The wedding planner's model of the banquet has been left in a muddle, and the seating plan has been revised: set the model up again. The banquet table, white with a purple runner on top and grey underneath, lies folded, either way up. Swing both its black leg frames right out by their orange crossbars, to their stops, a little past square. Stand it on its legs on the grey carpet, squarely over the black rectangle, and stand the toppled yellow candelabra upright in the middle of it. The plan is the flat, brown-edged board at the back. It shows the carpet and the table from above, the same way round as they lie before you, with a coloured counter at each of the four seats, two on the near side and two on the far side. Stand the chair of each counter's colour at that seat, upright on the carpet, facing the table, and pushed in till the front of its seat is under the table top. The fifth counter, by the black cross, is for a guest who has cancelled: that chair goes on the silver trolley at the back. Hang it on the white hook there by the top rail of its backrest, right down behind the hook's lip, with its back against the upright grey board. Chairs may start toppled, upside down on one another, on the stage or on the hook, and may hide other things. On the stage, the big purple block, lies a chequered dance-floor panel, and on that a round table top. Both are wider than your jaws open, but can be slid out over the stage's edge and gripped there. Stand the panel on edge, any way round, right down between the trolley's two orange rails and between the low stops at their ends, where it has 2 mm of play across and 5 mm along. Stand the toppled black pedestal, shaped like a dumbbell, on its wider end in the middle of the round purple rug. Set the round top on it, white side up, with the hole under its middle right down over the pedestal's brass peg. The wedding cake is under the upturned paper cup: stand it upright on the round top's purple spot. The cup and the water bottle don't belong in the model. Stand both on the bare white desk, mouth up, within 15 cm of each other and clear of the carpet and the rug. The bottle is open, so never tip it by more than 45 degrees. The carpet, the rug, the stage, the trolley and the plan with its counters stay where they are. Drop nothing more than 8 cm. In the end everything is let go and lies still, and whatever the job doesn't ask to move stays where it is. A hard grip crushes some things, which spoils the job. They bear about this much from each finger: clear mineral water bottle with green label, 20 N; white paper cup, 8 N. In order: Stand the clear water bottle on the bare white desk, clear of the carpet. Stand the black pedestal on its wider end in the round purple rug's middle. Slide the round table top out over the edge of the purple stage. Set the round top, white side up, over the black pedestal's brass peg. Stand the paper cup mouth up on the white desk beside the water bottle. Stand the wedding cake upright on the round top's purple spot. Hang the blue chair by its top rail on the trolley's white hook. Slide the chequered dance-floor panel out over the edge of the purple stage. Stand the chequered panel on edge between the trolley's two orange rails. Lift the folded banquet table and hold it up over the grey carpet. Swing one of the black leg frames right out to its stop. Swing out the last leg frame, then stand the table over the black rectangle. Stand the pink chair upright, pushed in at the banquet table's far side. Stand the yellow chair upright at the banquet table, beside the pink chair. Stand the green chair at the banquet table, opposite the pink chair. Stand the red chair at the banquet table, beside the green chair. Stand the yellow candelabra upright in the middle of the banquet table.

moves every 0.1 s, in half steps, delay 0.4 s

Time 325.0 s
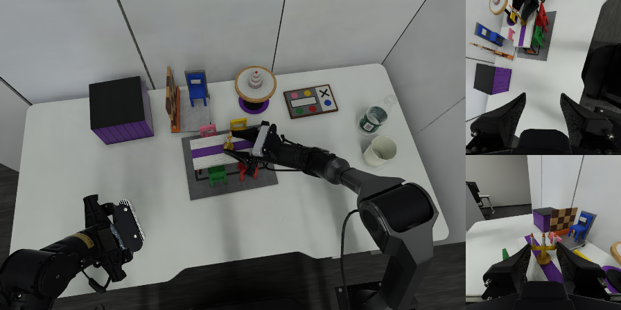C569 R497681328408521532533502594046 L446661272515589543534536413064

hold
hold
hold
hold
R529494493
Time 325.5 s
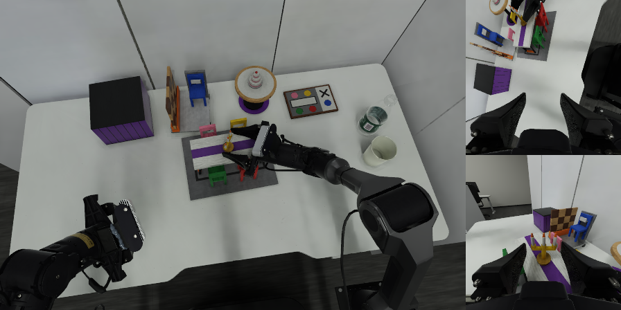C569 R497681328407521532533502594064 L446661272515589543534536413064

R558490484
R556490482
R540492488
R517496494
R528494503503510494500
R547490513503520488500
R557486532504532482500
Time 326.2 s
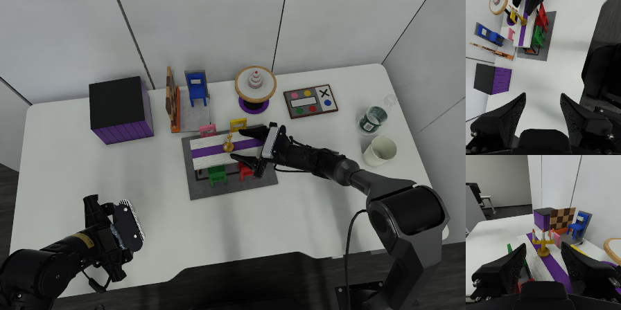C569 R503679326407520531533502595064 L446661272515589543534536413064

R557486549504540480500
R561488553502544478500
R563490549500546478500
R566492541496546477500
R571492536494546477500
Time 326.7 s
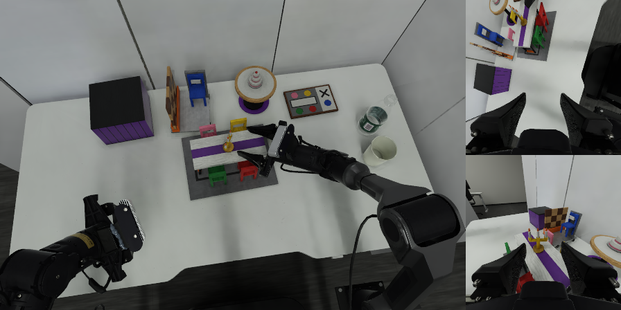C569 R507677327410523538539500592064 L446661272515589543534536413064

R574494524490544479536 L500500500500500500535
R577496516488544479536 L500500500500500500535
R580498505486544480522 L500500500500500500522
R581498497484544482505
R582502483480544484500
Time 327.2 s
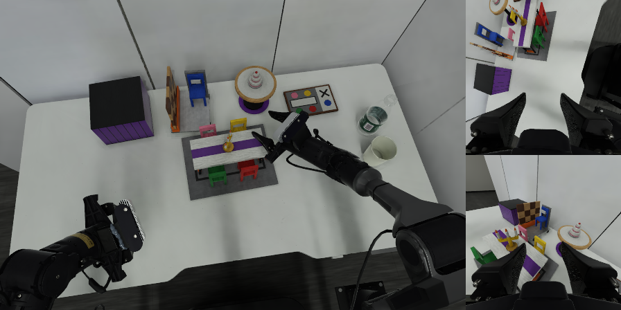C569 R520673339432535564566492574071 L446661272515589543534536413071

R583504475476542483500
R577510462473538485500
R567512457473532489500
R555514458477526489500
R543514460481520492500
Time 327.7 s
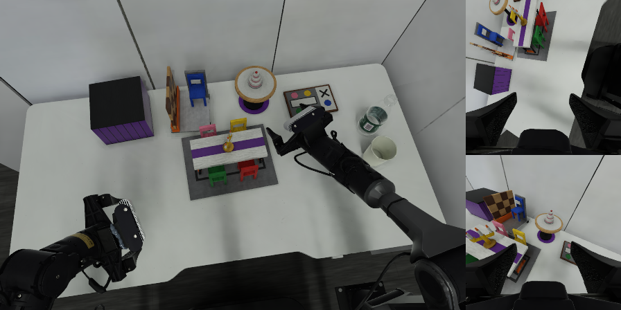C569 R535671341458548577585490552099 L446661272515589543534536413099

R534512466483516494500
R528512469487512494500
R523510472489510495500
R521510474489508495500
R521510474490508497500
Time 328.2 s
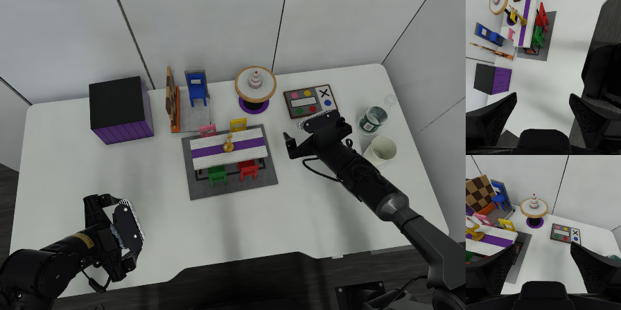C569 R546672335476561576593491536099 L446661272515589543534536413099

R519510474490506497500
R519510476490506497500
R514508479492504495500
R512508485494502495500
R509508487494500495500
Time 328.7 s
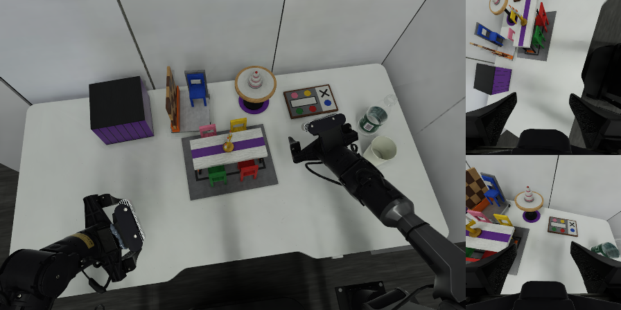C569 R549672331481566573595493531099 L446661272515589543534536413099

R507508489
R507506491
R507504491
R507504493
R505504494
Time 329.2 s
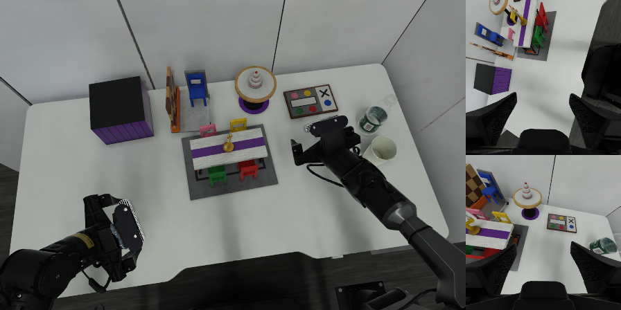C569 R550672329483568572595493529099 L446661272515589543534536413099

R502504496
hold
hold
hold
hold
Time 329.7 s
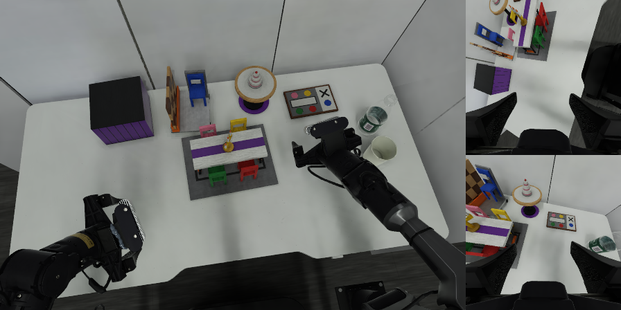C569 R551673328484569571595492530099 L446661272515589543534536413099

hold
hold
hold
hold
hold
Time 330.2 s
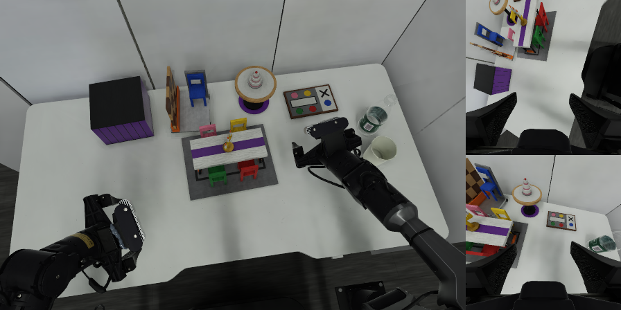C569 R551673328484569570595492530099 L446661272515589543534536413099

hold
hold
hold
hold
hold
